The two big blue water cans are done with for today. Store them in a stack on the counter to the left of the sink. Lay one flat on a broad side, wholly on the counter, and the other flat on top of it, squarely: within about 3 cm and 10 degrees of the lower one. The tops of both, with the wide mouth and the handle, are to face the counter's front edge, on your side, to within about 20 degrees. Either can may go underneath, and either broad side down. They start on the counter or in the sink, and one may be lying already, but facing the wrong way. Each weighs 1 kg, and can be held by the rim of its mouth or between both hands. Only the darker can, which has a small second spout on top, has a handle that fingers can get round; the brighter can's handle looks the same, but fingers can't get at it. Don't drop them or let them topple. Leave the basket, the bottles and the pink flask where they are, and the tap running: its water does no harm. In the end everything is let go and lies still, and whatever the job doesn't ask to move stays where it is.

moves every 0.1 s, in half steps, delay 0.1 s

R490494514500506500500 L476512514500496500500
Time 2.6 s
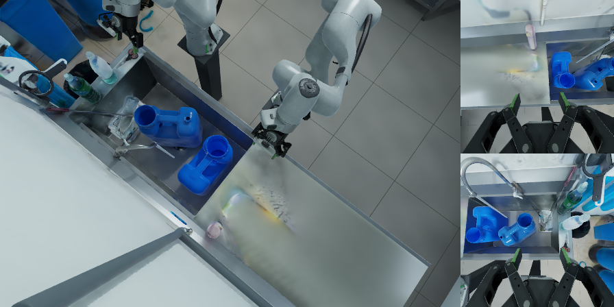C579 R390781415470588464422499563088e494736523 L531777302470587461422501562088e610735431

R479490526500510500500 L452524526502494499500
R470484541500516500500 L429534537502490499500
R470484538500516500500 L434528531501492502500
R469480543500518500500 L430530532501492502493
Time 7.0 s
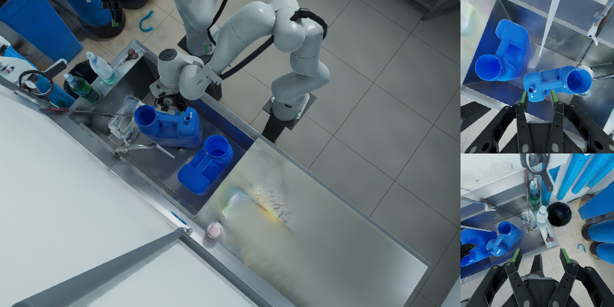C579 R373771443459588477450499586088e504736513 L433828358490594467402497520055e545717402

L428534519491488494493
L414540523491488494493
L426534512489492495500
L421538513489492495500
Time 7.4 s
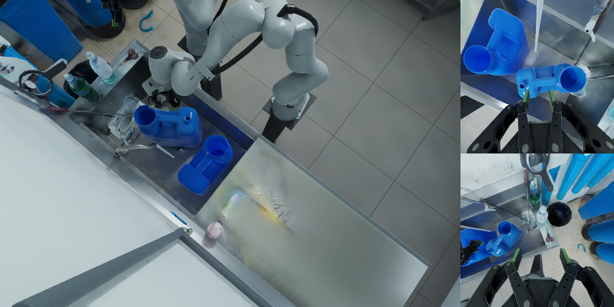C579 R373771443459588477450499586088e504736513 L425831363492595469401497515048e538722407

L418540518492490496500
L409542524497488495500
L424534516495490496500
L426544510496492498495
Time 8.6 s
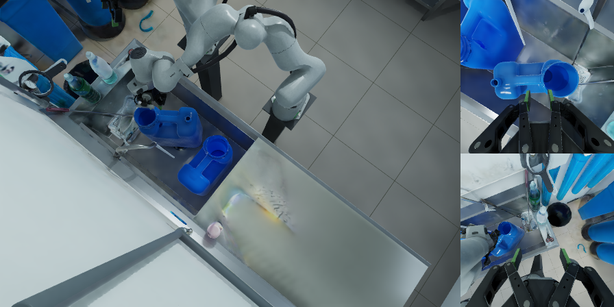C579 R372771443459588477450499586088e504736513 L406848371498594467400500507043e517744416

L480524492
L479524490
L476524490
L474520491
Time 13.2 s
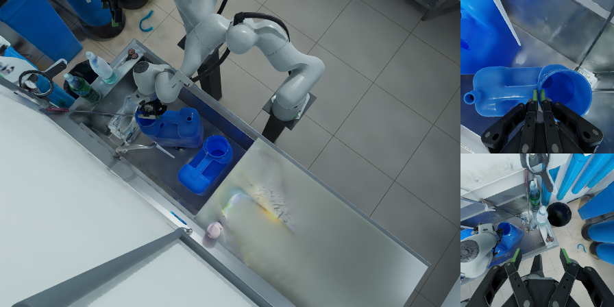C579 R372771443459588477450499586088e504736513 L404865363498594466400500506010e510755416

L571446490
L563420495500502500491
L552396501501506502491
L535370505502512503491
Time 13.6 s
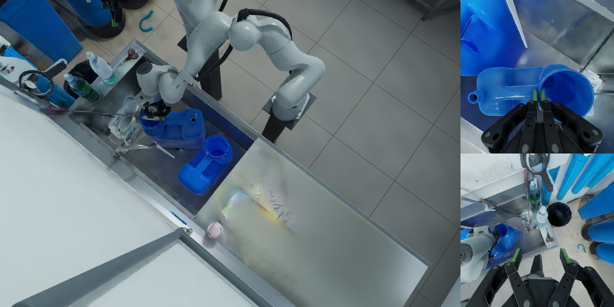C579 R372771443459588477450499586088e504736513 L410863361500594465400502506009e513751418

L522352507502514503491
L519336506502520503491
L525328505501524502491
L531320506502530499491
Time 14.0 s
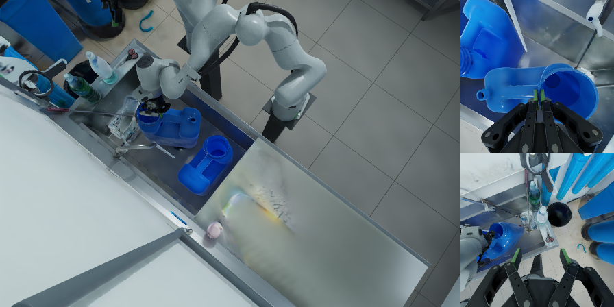C579 R372771443459588477450499586088e504736513 L410851362496594466401500511009e518745419

L532360504502522499492
L535360508503526498492
L533356506503530498492
L531340506501536497492
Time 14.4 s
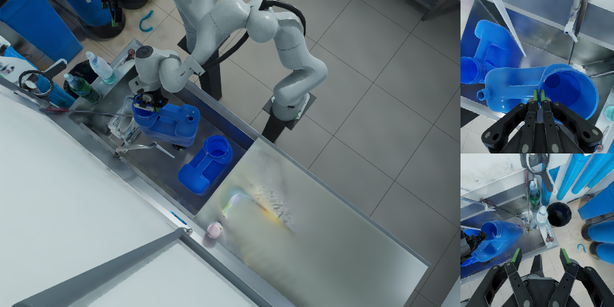C579 R372771443459588477450499586088e504736513 L411830363491594467403500526009e527734417

L527368503502526499492
L526406502503516501492
L523446498503508501492
L521468495
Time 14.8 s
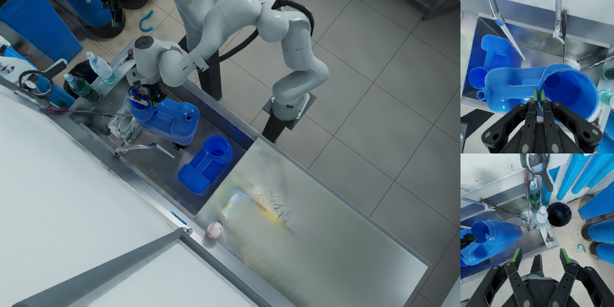C579 R372771443459588477450499586088e504736513 L412816364487594469407499537009e534727414

L519474492
L514470493
L509468496
L506472498
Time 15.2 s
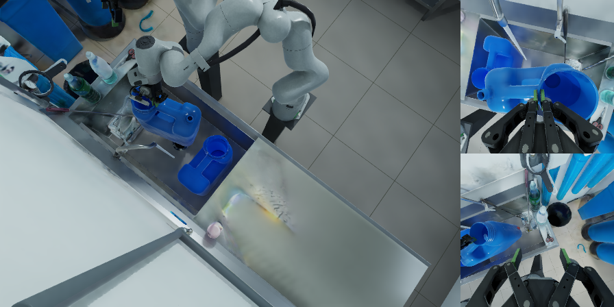C579 R372771443459588477450499586088e504736513 L413815363488594468408501538009e535726413

L504484502
L504494502
hold
L501504502
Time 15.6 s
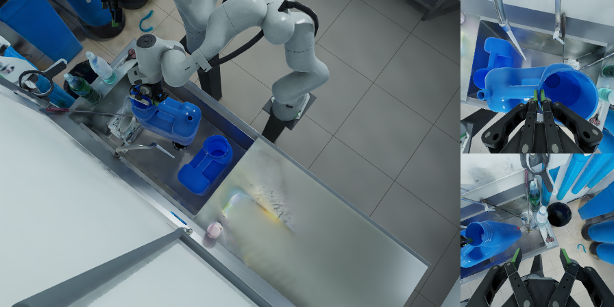C579 R372771443459588477450499586088e504736513 L414811363486594470408499539009e537723411

L498504501
L496502501
L494500499
L493500497
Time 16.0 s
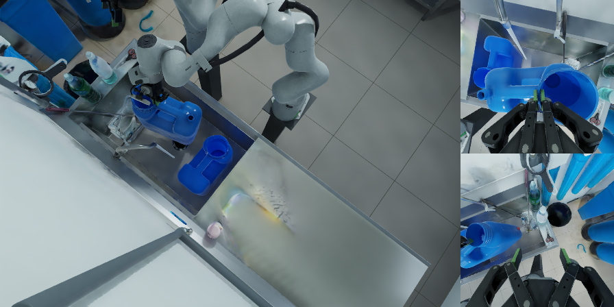C579 R372771443459588477450499586088e504736513 L415812364487594470408499539009e538723410

L495500496
L495500496
L495500496
L494452495497506499492
L495404493497512499492
L498360494497516499492
L501334497500522500492
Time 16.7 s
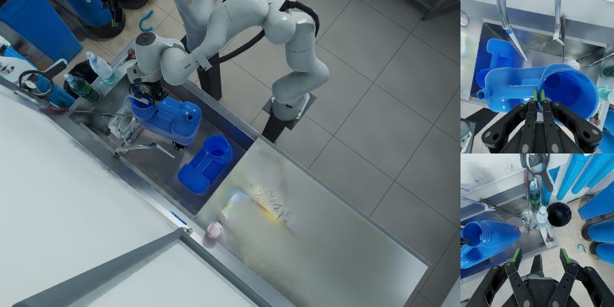C579 R372771443459588477450499586088e504736513 L414806363486594468408501540009e539723410

L507326503504524499492
L511330505507526500492
L514336503509526499492
L514340500507526500492
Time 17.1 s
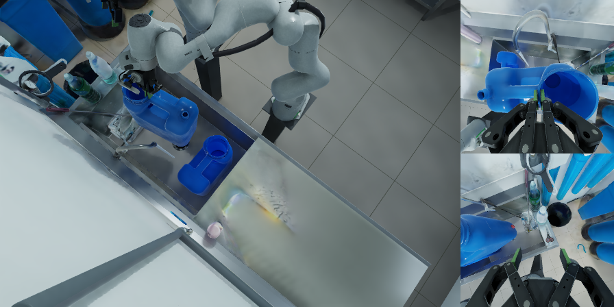C579 R372771443459588477450499586088e504736513 L414781362483593467412501547009e544719407

L525346487507526500492
L537350477504526499492
L561370455504524499492
L578390441506522498492
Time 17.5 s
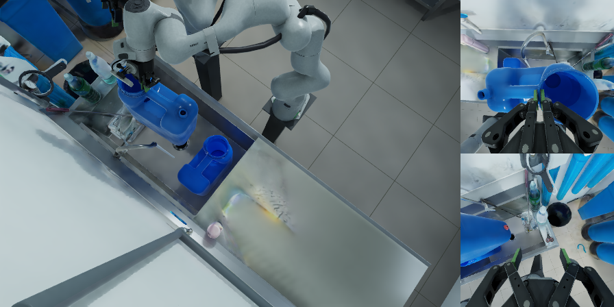C579 R372771443459588477450499586088e504736513 L419758358481593468416501555009e549715401

L582432439507518500492
L578470444508516497492
L568498450506514498492
L546512475504512499492
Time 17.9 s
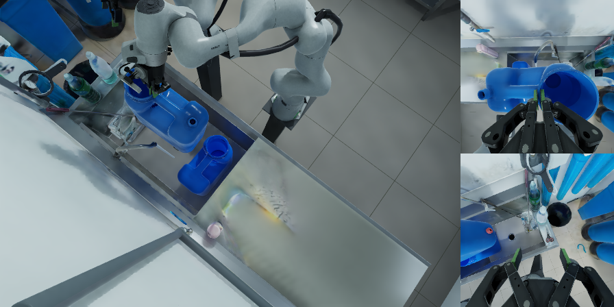C579 R372771443459588477450499586088e504736513 L432744346479593470419501559009e558712397

L549512476503508501492
L555506471499506503492
L566504462498506504492
L556502468495506503492
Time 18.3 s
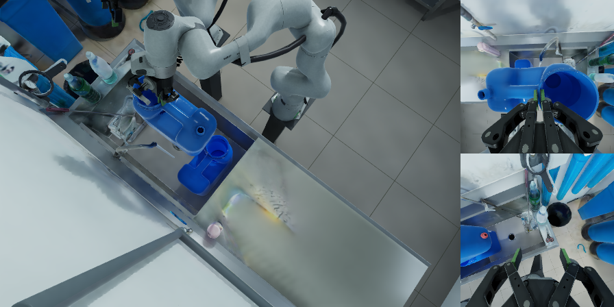C579 R372771443459588477450499586088e504736513 L439745339480594474420500560009e561711398

L558504465495506503492
L559506462496506505492
L564508458499508506492
L548510467499508506492
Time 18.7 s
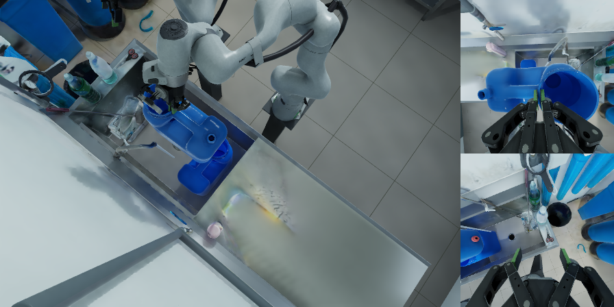C579 R372771443459588477450499586088e504736513 L449744331482594473420502560009e565712403

L550510463499506506492
L550510463497506507492
L555510457498508508492
L544510469498508508492
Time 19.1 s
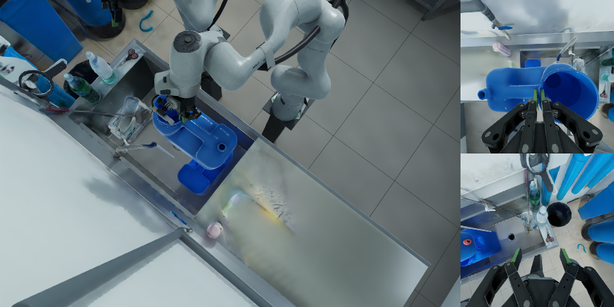C579 R372771443459588477450499586088e504736513 L459744323482594472420502560009e568712405

L547512465498508508492
L550512463498508508492
L555514457500508507492
L540512467500508507492
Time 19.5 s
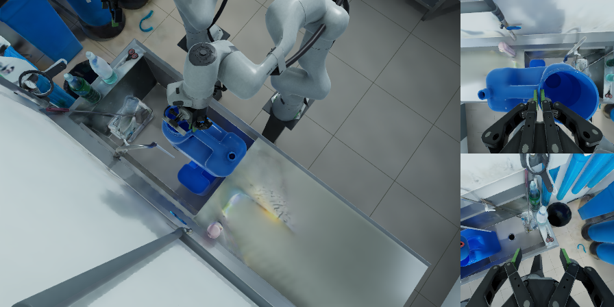C579 R372771443459588477450499586088e504736513 L468745315482594473420502560009e570712406

L541514464497508507492
L541514461497508507492
L549514454497508507492
L539512465497508507492
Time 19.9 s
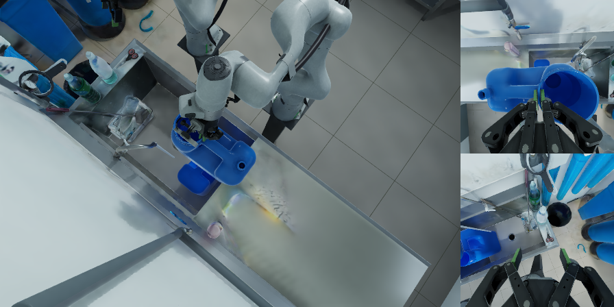C579 R372771443459588477450499586088e504736513 L477746307482595473420502560009e572712406

L541514461497508507492
L544514458496508508492
L549516451496506508492
L539514461495506506492
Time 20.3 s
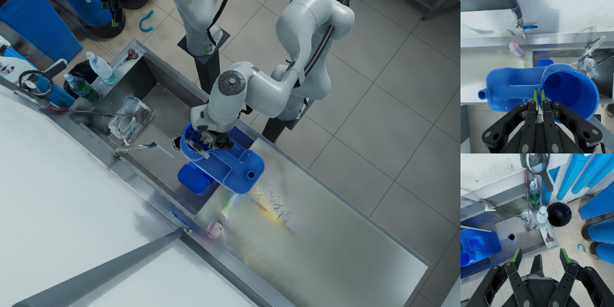C579 R372771443459588477450499586088e504736513 L485747299481595474420501560009e573712406

L539514458496506505492
L543514453495506503492
L549514444495506503492
L539514451495506503492
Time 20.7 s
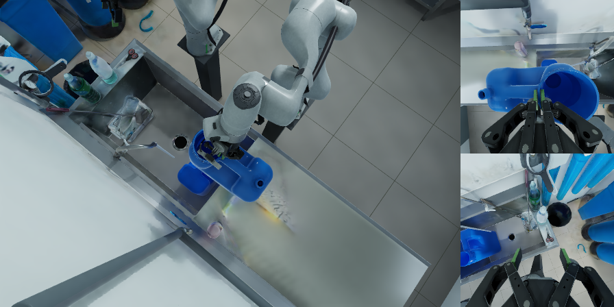C579 R372771443459588477450499586088e504736513 L493748292480595474420500560009e574712405

L538514447495506503492
L539516441495508503492
L544518433495508503492
L531518442495508503492
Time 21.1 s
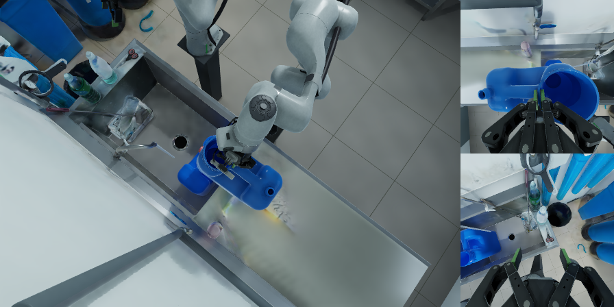C579 R372771443459588477450499586088e504736513 L502749284480594474420499560009e575711404

L532518437496506501492
L531520432496506501492
L538520425496508501492
L526516436497508502492
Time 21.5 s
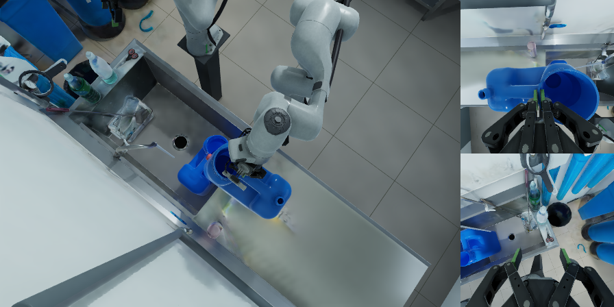C579 R372771443459588477450499586088e504736513 L511751276480594474420500560009e575711401

L529514433497508502492
L529512429497506502492
L533510421496506501492
L523504431496506501492
